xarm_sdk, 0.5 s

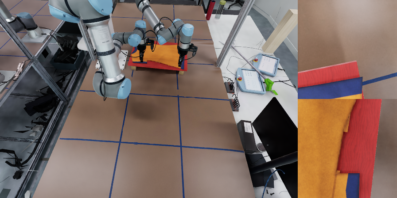R 285 -124 120, -1 0 -100, 3 -100 0, 32. L 605 -161 121, 0 0 -100, -25 -97 0, 33. Camera 400 -1130 979, -3 57 -82, 100 6 0
right.set_servo_cartesian([285.3, -124.3, 120.4, 179.9, 0.4, 1.7])
right.set_gripper_position(314)
left.set_servo_cartesian([604.9, -160.8, 120.9, 179.9, -0.2, -14.5])
left.set_gripper_position(317)

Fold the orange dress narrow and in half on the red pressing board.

right.set_servo_cartesian([287.2, -125.0, 95.3, 179.7, 0.0, 1.3])
right.set_gripper_position(319)
left.set_servo_cartesian([605.1, -164.4, 98.2, 179.9, -0.2, -16.0])
left.set_gripper_position(320)
